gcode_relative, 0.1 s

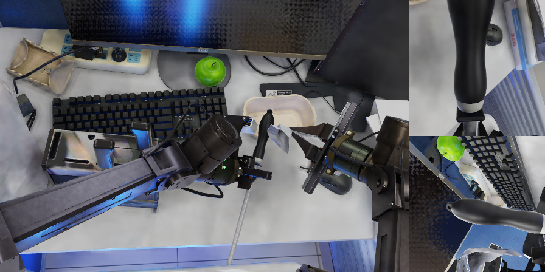R 281 -260 262, 66 56 -50, -75 46 -48, 1. L 227 -192 184, 10 -74 -66, -42 -63 65, 10. Camera -5 4 870, 41 -14 -90, -7 -99 12

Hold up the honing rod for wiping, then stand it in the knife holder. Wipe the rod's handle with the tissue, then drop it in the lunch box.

T1 G91 G1 X-1.9 Y1.0 Z-0.9 A0.0 B-0.2 C-0.2 S0.0
T2 G91 G1 X0.4 Y-0.4 Z1.4 A-0.3 B0.3 C0.5 S0.0
